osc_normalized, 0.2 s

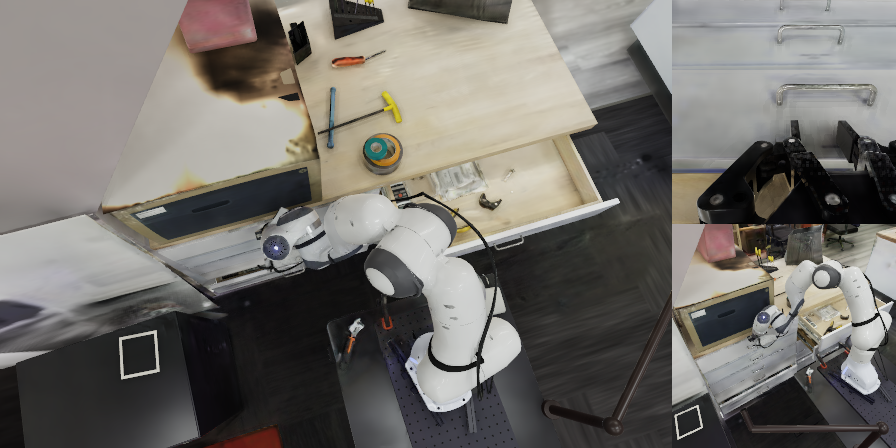R 546 358 -63, 46 -1 -89, 2 100 0, 40. Camera 115 285 1269, 27 -9 -96, -29 -96 0

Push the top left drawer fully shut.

[0.034, -0.001, 0.002, 0.000, 0.000, 0.000, 0.09]
